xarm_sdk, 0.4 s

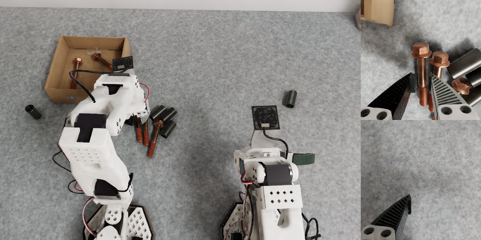R 119 -118 45, 48 3 -88, 2 -100 -2, 111. L 202 99 24, 7 0 -100, 19 -98 2, 15. Camera -64 5 566, 44 2 -90, 1 -100 -2
right.set_servo_cartesian([119.1, -117.7, 45.0, -178.5, -28.8, 0.3])
right.set_gripper_position(850)
left.set_servo_cartesian([201.7, 99.5, 24.4, 179.0, -3.6, 11.3])
left.set_gripper_position(113)

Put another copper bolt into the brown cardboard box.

left.set_servo_cartesian([204.5, 96.7, 12.7, 179.0, -3.6, 10.7])
left.set_gripper_position(58)
